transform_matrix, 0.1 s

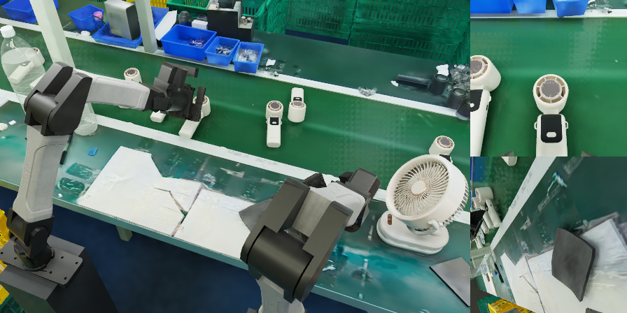R 264 -213 92, 45 65 -61, -35 -50 -79, 73. L 547 158 57, 81 3 -59, 3 -100 -2, 74. Camera -269 -307 811, 66 25 -71, 35 -94 0
right matrix: 0.822 -0.355 0.446 0.264 -0.570 -0.496 0.655 -0.213 -0.011 -0.792 -0.610 0.092; gripper: 0.073
left matrix: 0.585 0.028 0.810 0.547 0.003 -0.999 0.032 0.158 0.811 -0.016 -0.585 0.057; gripper: 0.074

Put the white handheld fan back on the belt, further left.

right matrix: 0.821 -0.357 0.446 0.264 -0.571 -0.497 0.653 -0.213 -0.011 -0.791 -0.612 0.092
left matrix: 0.596 0.009 0.803 0.505 0.005 -1.000 0.008 0.151 0.803 -0.001 -0.596 0.087
